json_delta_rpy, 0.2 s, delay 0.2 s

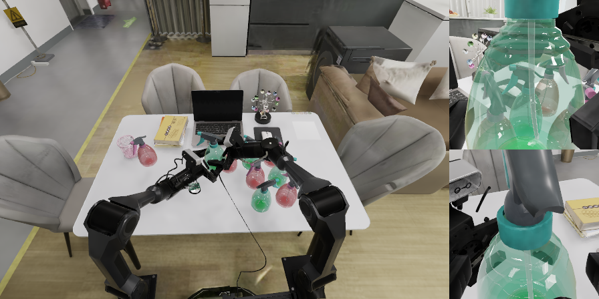R 406 10 251, 29 89 -36, 95 -31 0, 89. L 403 13 217, 63 -77 -3, -77 -63 2, 82. Camera -115 0 864, 66 -3 -75, -5 -100 0

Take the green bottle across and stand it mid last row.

{"right": {"position": {"x": -0.4, "y": 0.6, "z": -0.5}, "rotation": {"roll": 0.0, "pitch": -0.1, "yaw": 0.2}, "grip": 0.55}, "left": {"position": {"x": 0.4, "y": 0.9, "z": 0.2}, "rotation": {"roll": -0.2, "pitch": 0.2, "yaw": 0.2}, "grip": 0.73}}
